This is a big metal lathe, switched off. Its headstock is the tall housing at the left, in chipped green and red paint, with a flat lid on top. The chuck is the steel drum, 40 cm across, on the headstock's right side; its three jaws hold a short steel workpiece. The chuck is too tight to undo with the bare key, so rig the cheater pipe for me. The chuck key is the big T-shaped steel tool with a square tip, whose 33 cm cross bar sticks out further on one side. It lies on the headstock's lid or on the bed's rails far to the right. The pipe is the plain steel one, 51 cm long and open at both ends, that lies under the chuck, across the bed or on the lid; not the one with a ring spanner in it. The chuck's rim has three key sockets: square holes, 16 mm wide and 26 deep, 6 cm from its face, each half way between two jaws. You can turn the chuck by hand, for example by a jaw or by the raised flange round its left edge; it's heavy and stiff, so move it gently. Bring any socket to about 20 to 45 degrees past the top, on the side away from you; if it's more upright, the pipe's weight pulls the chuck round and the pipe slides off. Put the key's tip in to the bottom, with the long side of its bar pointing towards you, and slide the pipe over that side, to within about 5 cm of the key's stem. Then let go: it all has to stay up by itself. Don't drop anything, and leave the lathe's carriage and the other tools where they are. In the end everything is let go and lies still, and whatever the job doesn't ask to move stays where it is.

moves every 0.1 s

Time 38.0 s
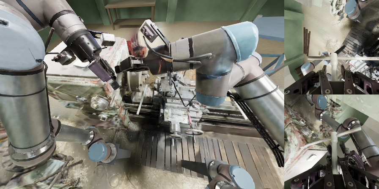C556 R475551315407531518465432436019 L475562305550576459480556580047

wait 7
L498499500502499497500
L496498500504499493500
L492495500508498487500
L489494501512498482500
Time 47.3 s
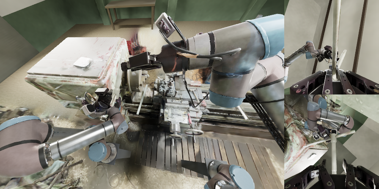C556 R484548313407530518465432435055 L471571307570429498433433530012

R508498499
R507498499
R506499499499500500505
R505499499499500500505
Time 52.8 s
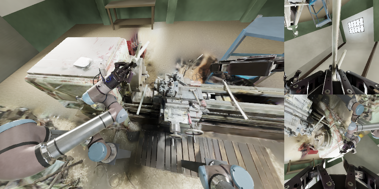C556 R551547309437550560422468446060 L487573354583467545446469578012

L497534589448487506490
L490537585448485504490
L483540579450483503490
L476542572452481502490
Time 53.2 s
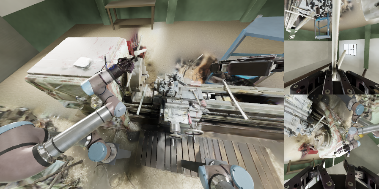C556 R551547309437550560422468446060 L486581375578494563437501578012

L471542565454479501490
L467542557457479501490
L464540549461478500490
L462538541465479500490
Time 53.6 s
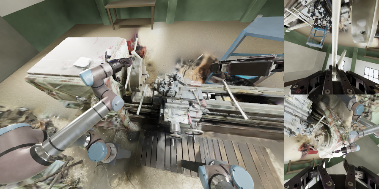C556 R551547309437550560422468446060 L480590388568518572427524563012

L463534533469480500490
L465530527474481500490
L469525521478484500490
L474520515483487500490
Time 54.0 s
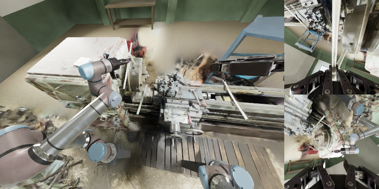C556 R551547309437550560422468446060 L470599396554538575417538541012

L481514510488490500490
L487509506492494500490
L493505504495496500490
L496502502498498500490
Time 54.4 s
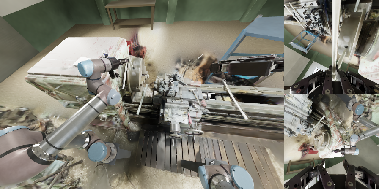C556 R551547309437550560422468446060 L466602398550544575415541532012

L498501502
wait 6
L501501500
L501502500499501500490
L501504500
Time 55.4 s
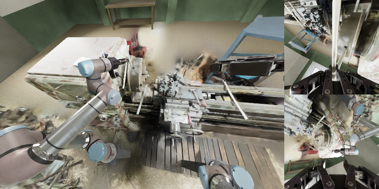C556 R551547309437550560422468446060 L466602398549544575415542531012

L501505500
L500505501
L500505501499501500490
L500506501
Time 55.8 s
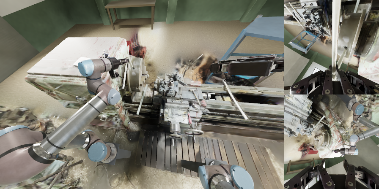C556 R551547309437550560422468446060 L466603399550545575415542532012

L500505500
L500505500500502500490
L500506500
L500506500
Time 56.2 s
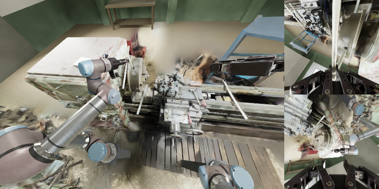C556 R551547309437550560422468446060 L466603399550544574415542532012

L501506501
L501506501499501500490
L501506501
L500506500
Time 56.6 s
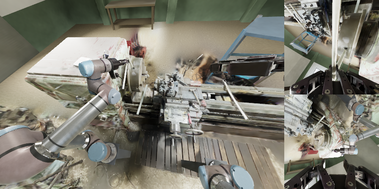C556 R551547309437550560422468446060 L466604399551544574416542533012

L500505500
L500504500
L500503500
L500503500
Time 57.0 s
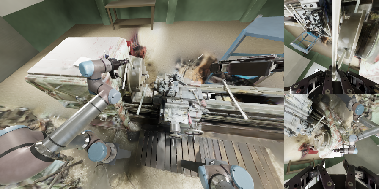C556 R551547309437550560422468446060 L466605399551545573416542533012

L500502500
hold
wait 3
L500502501
L501503502
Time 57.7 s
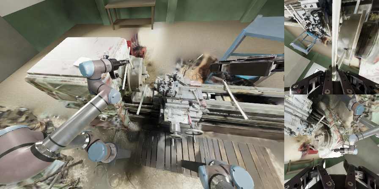C556 R551547309437550560422468446060 L466606399551545573416542533012

L501505503
L501504503
L501504503
L500504503
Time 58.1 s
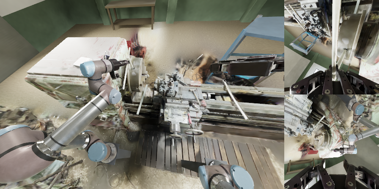C556 R551547309437550560422468446060 L467607400551545573416542533012

L500504503
L500504503
L501503503
L501503503
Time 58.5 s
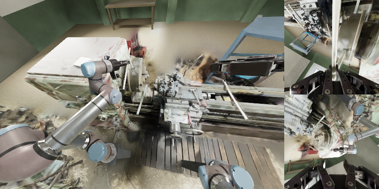C556 R551547309437550560422468446060 L467608401551545573416542533012

L501502503
L500502502
L500502502
L500502502
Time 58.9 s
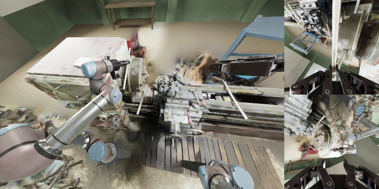C556 R551547309437550560422468446060 L467608401551545573416542533012

L500503502
L501503502
L501502502
L501503501
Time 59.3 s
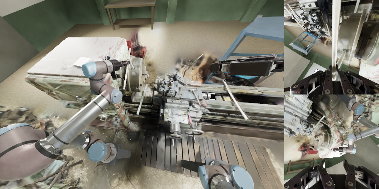C556 R551547309437550560422468446060 L467609402551545573416542533012

L500503501
L500503501
L500503501
L500502501
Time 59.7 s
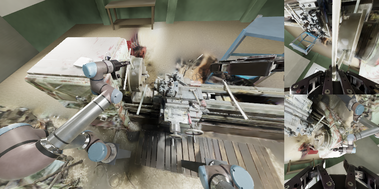C556 R551547309437550560422468446060 L467610402551545573416542533012

hold
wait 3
L500505502
L500511504
L500511504
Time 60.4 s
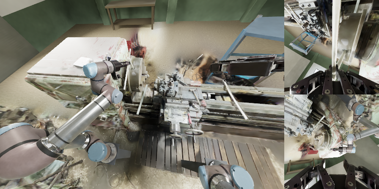C556 R551547309437550560422468446060 L467611402551545573416542533012

L501513505
L501513506
L501507507497501500490
L501502508495501501490
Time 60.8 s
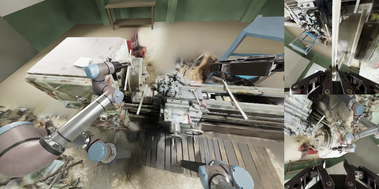C556 R551547309437550560422468446060 L467614404552545573416543533012

L501498509492501501490
L502494510491500501490
L501494510491500501490
L501495509492500501490
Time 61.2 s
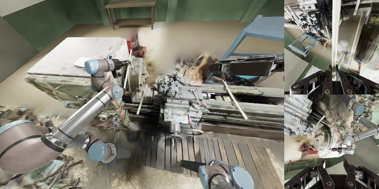C556 R551547309437550560422468446060 L467614406552550570416544531012

L501495508493500501490
L501496508493500501490
L502495511493500501490
L502493515492500501490
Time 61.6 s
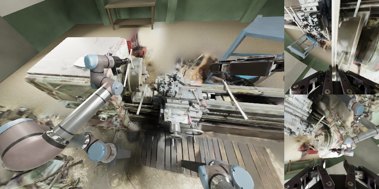C556 R551547309437550560422468446060 L468612408551555566415545528012

L502492518492500501490
L503492520492500501490
L503492521491499501490
L503492522491499502490
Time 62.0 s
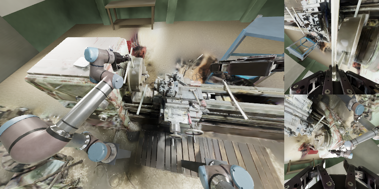C556 R551547309437550560422468446060 L468610413551559562415546525012

L503492523491499502490
L503494520492500501490
L503494520492500501490
L503495520492500501490
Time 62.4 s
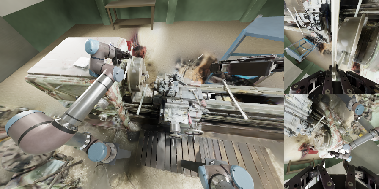C556 R551547309437550560422468446060 L469608418550564558414547522012

L503495521492500501490
L503495522492500502490
L503495523492500502490
L502496519493500501490
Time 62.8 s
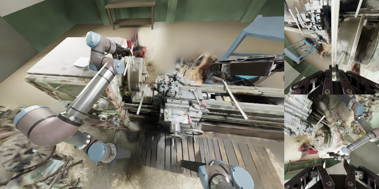C556 R551547309437550560422468446060 L470607423549568554414547519012

L502497519493500501490
L502497520492500501490
L502498518493500501490
L501500509498500501490
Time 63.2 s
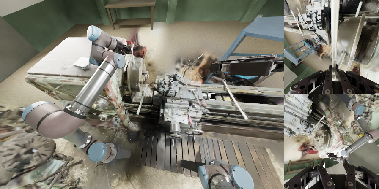C556 R551547309437550560422468446060 L471606427549571550414548516012

L500503500504500500490
L498505491510500499490
L497507485514500498490
L497508480516500498490
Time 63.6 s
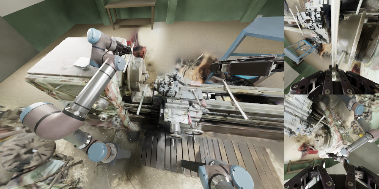C556 R551547309437550560422468446060 L470606427550569553414547519012

L497507483513500498490
L498507484512499499490
L498507485511499499490
L498505488508500499532
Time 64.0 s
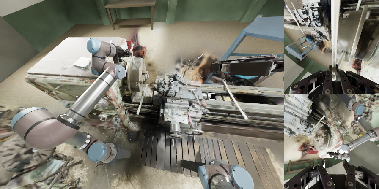C556 R551547309437550560422468446060 L470607423550560562415546525012

L499504492505500499532
L499503495503500500532
L500502497501500500532
L500501498501500500522
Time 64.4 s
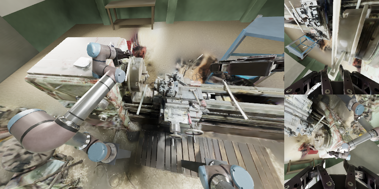C556 R551547309437550560422468446060 L469608421551558564415546526041

L500500498500500500506
hold
hold
hold
hold
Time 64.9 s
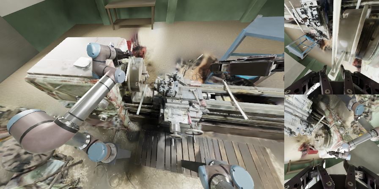C556 R551547309437550560422468446060 L469608421551558564415546526044

hold
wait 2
L499501495502499501500
L498502490505498503500
L498503486506497503500
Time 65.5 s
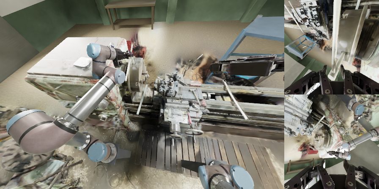C556 R551547309437550560422468446060 L469608420550558564415545526044

L497505483508496504500
L496506480508496504500
L496506479509496505500
L496507478509496505500
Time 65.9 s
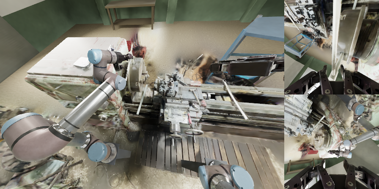C556 R551547309437550560422468446060 L469610415545555570412540526044

L496507477509495505500
L497506482507496504500
L496505482507496504500
L496505481508496504500
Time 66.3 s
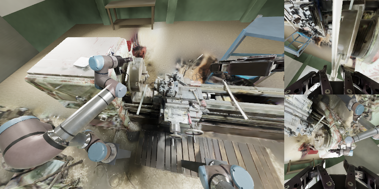C556 R551547309437550560422468446060 L468611411541552575410535525044

L496506480508496505500
L496506478509496505500
L496507477509496505500
L496506480508496505500
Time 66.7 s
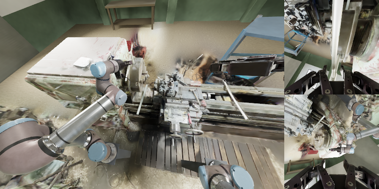C556 R551547309437550560422468446060 L467612406536548580408529524044

L496506480508496505500
L496506480509496505500
L496506479509495505500
L496506478510495505500
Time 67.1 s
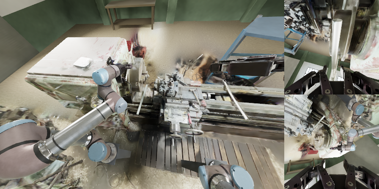C556 R551547309437550560422468446060 L466614401531543585406524523044

L496507477510495505500
L496506481508496504500
L496506480509496504500
L496506480510496504500
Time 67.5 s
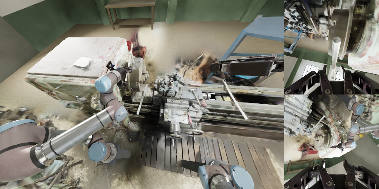C556 R551547309437550560422468446060 L465615396526538589404519521044

L496506479512496504500
L496506478513496504500
L496505483511497503500
L496505483513497502500
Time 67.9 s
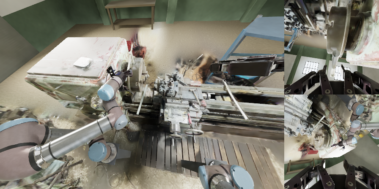C556 R551547309437550560422468446060 L464616391522529593403514519044

L496505483515497502500
L496505483517497502500
L497505483518497502500
L497506484519497502500
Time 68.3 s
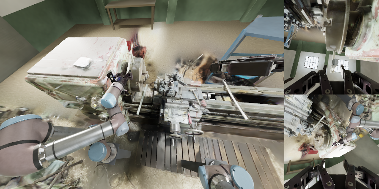C556 R551547309437550560422468446060 L464617387520517597402510518044

L497506485518497501500
L497505487515498501500
L497505488514498501500
L497505489513498501500
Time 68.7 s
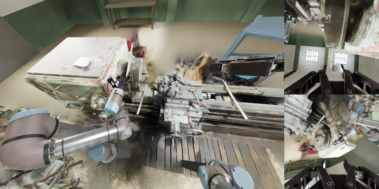C556 R551547309437550560422468446060 L463617384518505598402507518044

L498505490513498501500
L498504490512498501500
L498504491511498501500
L498504492509499501500
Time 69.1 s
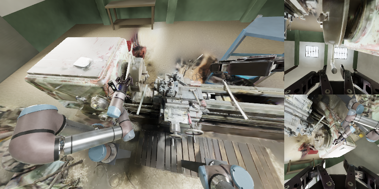C556 R551547309437550560422468446060 L463618381516493598402504517044

L498504493508499500500
L499504494507499500500
L499503494507499500500
L499503495507499501500
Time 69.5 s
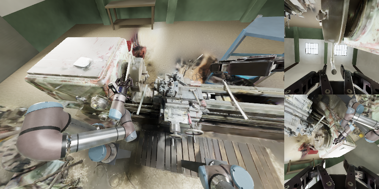C556 R551547309437550560422468446060 L463618380516487598401503516044

L499503495506499501500
L499503496506499501500
L499503496505499501500
L499502496505499501500
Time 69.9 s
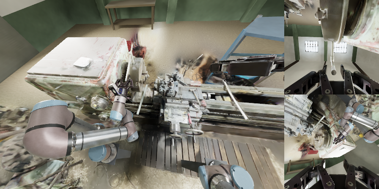C556 R551547309437550560422468446060 L462619379515482597401502516044

L499502496505499500500
L500502496505499500500
L500502496505500500500
L500502496505500500500
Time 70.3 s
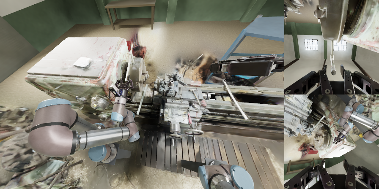C556 R551547309437550560422468446060 L462619378514478597401501515044

L500502496505500501500
L500501496505499501500
L500501497505499501500
L500501498503499500500
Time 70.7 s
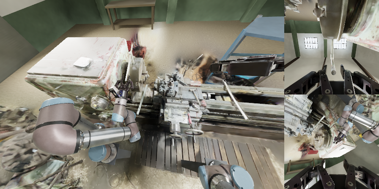C556 R551547309437550560422468446060 L462619377514474596401500515044

hold
hold
hold
hold
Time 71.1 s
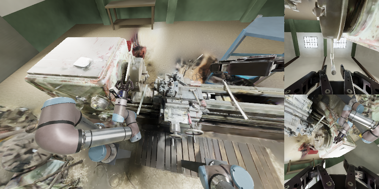C556 R551547309437550560422468446060 L462619377514473595401500514044

hold
hold
hold
hold
L500500500500500500460
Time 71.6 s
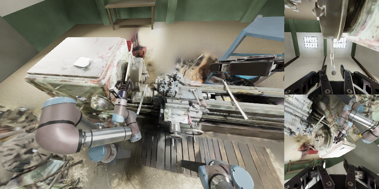C556 R551547309437550560422468446060 L462620377514473595401500514044

L500500500500500500460
L500500500500500500460
hold
L500500500500500500470
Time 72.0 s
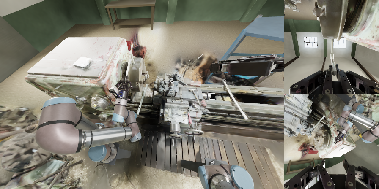C556 R551547309437550560422468446060 L462620377514473595401500514013

L499500500500500500486
L499500500500500500487
L499500500500500500487
L499500500500500500487
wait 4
L500494502498500501490
L501489504495500501490
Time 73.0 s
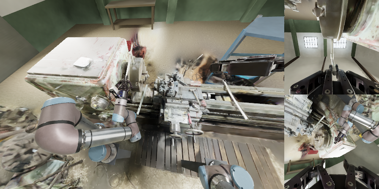C556 R551547309437550560422468446060 L462619377514474596401500514013

L501484506493500501490
L502484506493500501490
L502482507492500501490
L502481508491500501490
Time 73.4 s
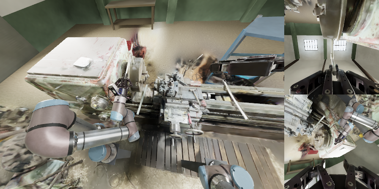C556 R551547309437550560422468446060 L462616378514480597401500514013

L502480509490500501490
L502482508491500501490
L502482509491500501490
L502482509491500501490
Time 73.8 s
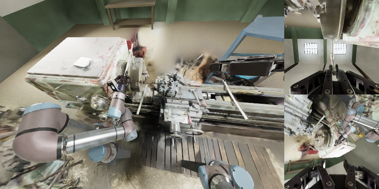C556 R551547309437550560422468446060 L462612380514487598401500514013

L502483509492500501490
L502484509492501501490
L502486508493501501490
L502487508494500501490
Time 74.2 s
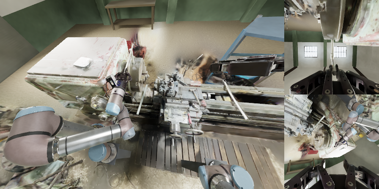C556 R551547309437550560422468446060 L463608382514493599401500514013

L502488507494500501490
L502488508494500501490
L502488511494500501490
L502487514494500501490
